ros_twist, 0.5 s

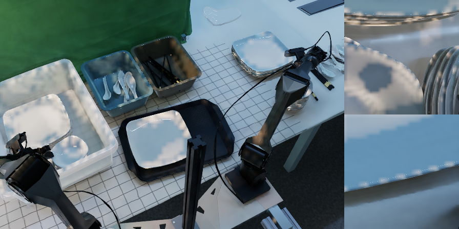R 326 -760 13, 37 -7 -93, -21 -98 -1, 4. L 345 336 93, 39 -60 -70, -16 -79 59, 2. Camera -410 213 1142, 55 -27 -79, -44 -90 0

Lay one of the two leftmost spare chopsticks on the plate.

right_twist: {linear: {x: 0.000, y: 0.000, z: 0.000}, angular: {x: 0.00, y: 0.00, z: 0.00}}
right_gripper: {position: 0.000}
left_twist: {linear: {x: -0.001, y: 0.000, z: 0.024}, angular: {x: 0.00, y: 0.00, z: 0.00}}
left_gripper: {position: 0.000}
